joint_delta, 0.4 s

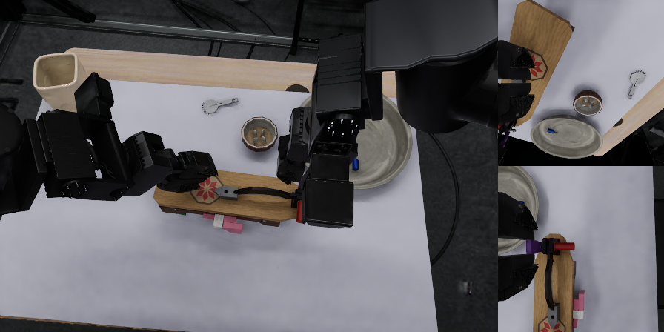R joints -119 -30 117 -105 -9 -20 69, 399 -51 185, 1 0 -100, 3 100 0, 19. L joints -143 51 -160 -128 -177 5 14, 406 117 150, 27 -52 -81, 36 -72 59, 4. Camera 155 21 759, 41 3 -91, 7 -100 0

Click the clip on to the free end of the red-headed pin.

R500500500500500500500481 L496460471504512496459499
